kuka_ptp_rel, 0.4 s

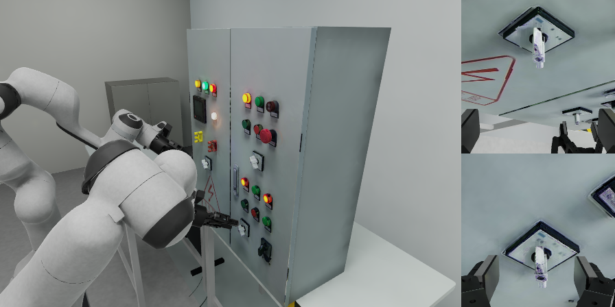R joints 136 -40 -101 -139 -123 97 41, 571 -68 194, 85 -37 -38, -2 -74 67, 56. L joints -3 -22 7 -147 -76 144 1, 523 204 344, 62 -56 -56, 0 -71 71, 85. Camera 106 -818 835, 48 79 -38, 85 -52 0

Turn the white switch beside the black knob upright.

R: PTP_REL {A1 1.06, A2 -0.41, A3 -1.65, A4 1.69, A5 -0.72, A6 0.81, A7 -0.43}
R: GRIP(55.9)
